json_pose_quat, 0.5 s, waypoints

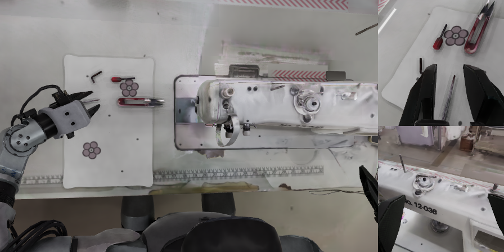R 170 -272 308, 87 40 -28, 41 -91 -3, 82. L 257 221 59, 50 -64 -58, -86 -45 -23, 27. Camera 207 118 752, 1 -15 -99, 5 -99 15
{"right": {"position": [0.170, -0.272, 0.308], "rotation": [0.138, -0.784, -0.162, -0.583], "gripper": 0.082}, "left": {"position": [0.257, 0.221, 0.059], "rotation": [0.139, 0.733, -0.504, 0.435], "gripper": 0.027}}

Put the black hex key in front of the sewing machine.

{"left": {"position": [0.287, 0.224, 0.062], "rotation": [0.164, 0.764, -0.466, 0.414], "gripper": 0.028}}
